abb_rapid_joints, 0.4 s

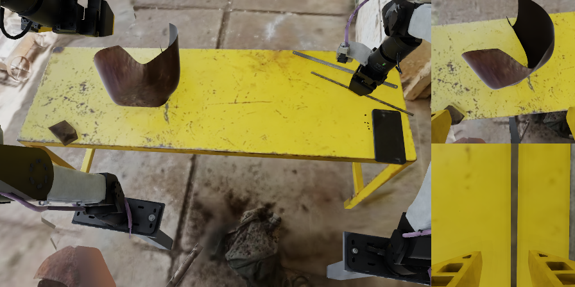R joints 5 127 95 -55 -15 -62, 428 -235 36, 4 25 -97, 92 -38 -6, 37. L joints 13 76 98 -83 6 10, 276 353 328, 50 0 -87, 1 -100 1, 94. Camera -116 -4 718, 42 15 -89, 17 -98 -8
T_ROB_R: MoveAbsJ [4.5,126.6,95.4,-55.1,-14.5,-62.2], vmax, fine, tool0;
T_ROB_R: g_MoveTo 36.9;
T_ROB_L: MoveAbsJ [12.7,76.5,98.4,-82.7,6.4,10.4], vmax, fine, tool0;
T_ROB_L: g_MoveTo 94.4;

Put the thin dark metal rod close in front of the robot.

T_ROB_R: MoveAbsJ [3.8,123.5,92.9,-53.4,-13.2,-61.6], vmax, fine, tool0;
T_ROB_R: g_MoveTo 38.0;
